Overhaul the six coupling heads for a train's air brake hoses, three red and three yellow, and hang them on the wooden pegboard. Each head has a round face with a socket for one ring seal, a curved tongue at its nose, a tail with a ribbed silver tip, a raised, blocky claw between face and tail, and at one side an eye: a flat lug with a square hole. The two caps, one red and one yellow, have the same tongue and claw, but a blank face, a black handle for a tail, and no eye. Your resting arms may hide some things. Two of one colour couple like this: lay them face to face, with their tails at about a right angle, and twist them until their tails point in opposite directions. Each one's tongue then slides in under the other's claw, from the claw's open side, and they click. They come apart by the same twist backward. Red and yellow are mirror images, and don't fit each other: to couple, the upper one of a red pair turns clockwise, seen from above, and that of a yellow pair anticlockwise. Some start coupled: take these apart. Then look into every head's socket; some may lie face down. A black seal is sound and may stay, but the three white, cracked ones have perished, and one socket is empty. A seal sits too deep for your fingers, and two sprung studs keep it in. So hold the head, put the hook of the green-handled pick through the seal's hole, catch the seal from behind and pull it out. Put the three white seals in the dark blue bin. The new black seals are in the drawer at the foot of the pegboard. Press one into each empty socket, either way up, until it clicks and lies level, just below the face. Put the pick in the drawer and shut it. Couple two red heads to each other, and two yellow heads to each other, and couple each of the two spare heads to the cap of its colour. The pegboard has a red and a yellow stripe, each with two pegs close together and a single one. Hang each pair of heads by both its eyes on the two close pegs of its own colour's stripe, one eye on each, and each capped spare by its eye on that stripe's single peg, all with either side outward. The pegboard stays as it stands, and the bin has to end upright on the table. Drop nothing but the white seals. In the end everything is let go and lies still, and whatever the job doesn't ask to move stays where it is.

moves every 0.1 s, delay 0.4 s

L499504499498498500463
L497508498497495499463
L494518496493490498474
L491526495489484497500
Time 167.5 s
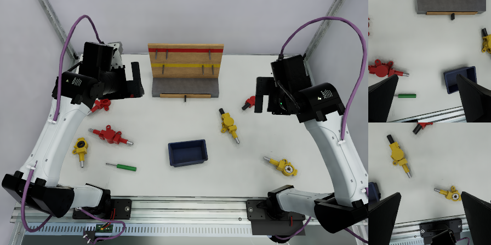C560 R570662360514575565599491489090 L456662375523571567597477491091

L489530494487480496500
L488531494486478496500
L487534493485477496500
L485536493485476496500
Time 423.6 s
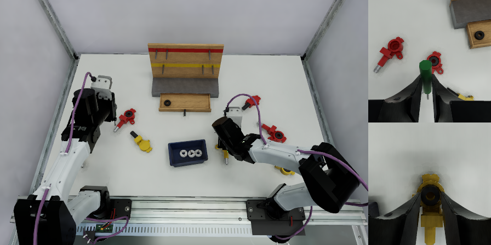C560 R541726364500570571600501499030 L435691382514547587599500484015

R502507496497499498511
R502507494497499498500
R502507494497499498500
R502507494497499499500
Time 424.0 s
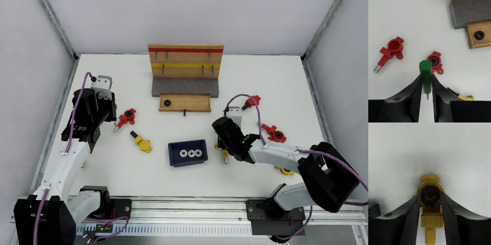C560 R541726364500569572600501499040 L435691382514547587599500484015

R503503495497500499500
R503500495497500499500
R502491494496499499500
R502483494496499499500
R502479494493499499500
R501475497490500499500
R498477502486500501500
R497481505482501502500
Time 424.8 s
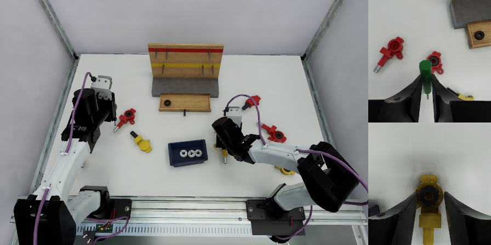C560 R541726363500570571600501499040 L435691382514547587599500484015

R497490503478500501473
R498496498474499501473
R498495496474498501481
R497493496474498502500
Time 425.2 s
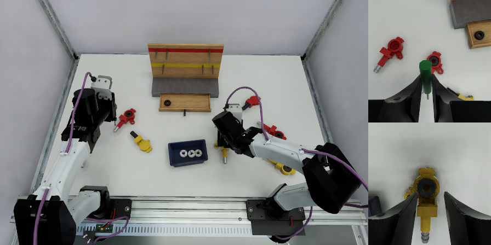C560 R541722363501579562600500499040 L435691382514547587599500484015

R497492496474498502500
R497492495473497502500
R498491494474497501500
R499490494474497501500
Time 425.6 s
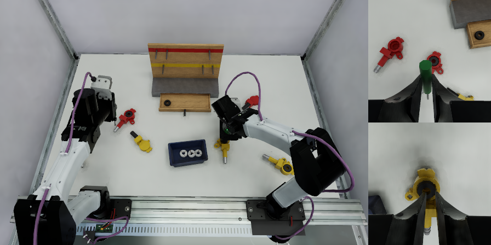C560 R542725364502592539600499497014 L435691382514547587599500484015

R500489493479498501500
R500488493483498501500
R501487492489498501500
R500485495494498501500
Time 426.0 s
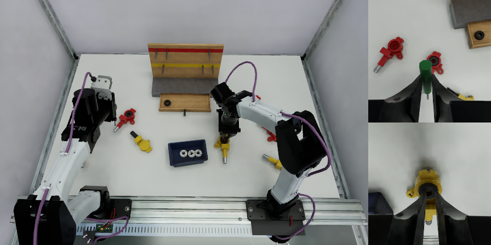C560 R541726365502599514600499498014 L435691382514547587599500484015

R499485498498498501500
R499485501
R499486503
R499486504
